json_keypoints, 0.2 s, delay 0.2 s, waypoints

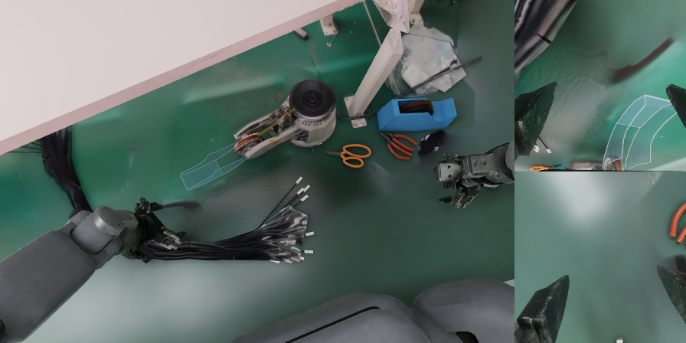R 232 -458 111, 11 11 -99, 96 -25 8, 75. L 378 190 78, 13 -36 -93, 92 40 -3, 88. Camera 167 44 1063, 25 -9 -96, -34 -94 0
{"right": {"points": [219.4, -471.8, 229.8, 186.8, -446.3, 107.6, 278.1, -470.3, 114.9]}, "left": {"points": [363.0, 232.9, 188.9, 427.6, 211.5, 76.3, 328.8, 168.4, 79.4]}}

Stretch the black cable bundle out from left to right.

{"right": {"points": [257.4, -374.9, 242.1, 209.5, -327.7, 129.1, 314.8, -349.8, 126.5]}, "left": {"points": [429.9, 315.0, 208.1, 499.8, 320.0, 96.7, 426.7, 240.8, 99.6]}}
